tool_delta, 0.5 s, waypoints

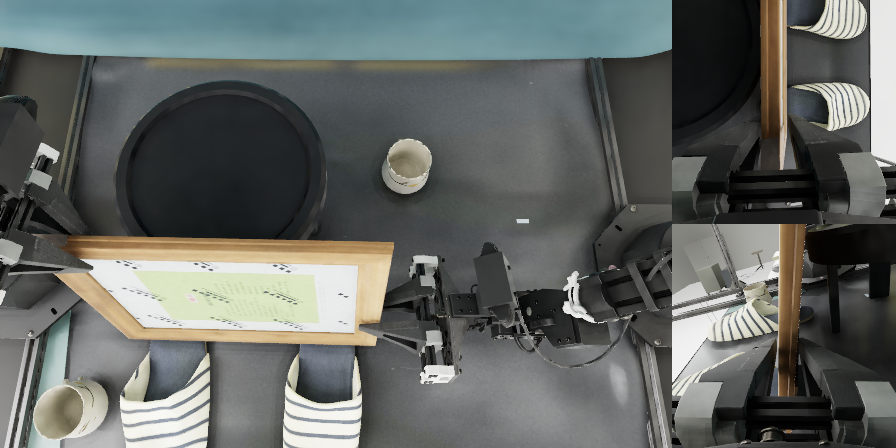R 32 574 52, -100 -2 -1, -2 25 97, 18. L -252 433 100, 51 84 -20, 0 -23 -97, 18. Camera 681, -1 96 29, 100 1 0

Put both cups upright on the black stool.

R509514455495494502523 L499513439497497500528
